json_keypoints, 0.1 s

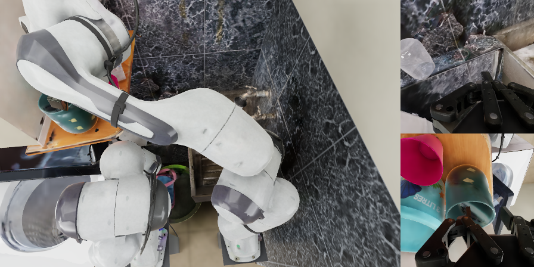R 308 297 852, 4 43 -90, -99 10 1, 54. L 461 212 363, 86 -19 -48, -31 -93 -19, 1. Camera -83 -37 1313, 47 -3 -88, -9 -100 -1
{"right": {"points": [303.3, 244.9, 960.2, 344.1, 293.2, 851.8, 271.0, 300.6, 852.5]}, "left": {"points": [357.9, 234.5, 420.4, 457.7, 202.1, 361.3, 464.2, 221.2, 365.3]}}

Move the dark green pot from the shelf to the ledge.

{"right": {"points": [279.7, 259.2, 973.0, 316.3, 315.9, 867.2, 242.8, 315.8, 867.2]}, "left": {"points": [357.8, 234.7, 420.5, 457.7, 202.5, 361.4, 464.0, 221.1, 365.3]}}
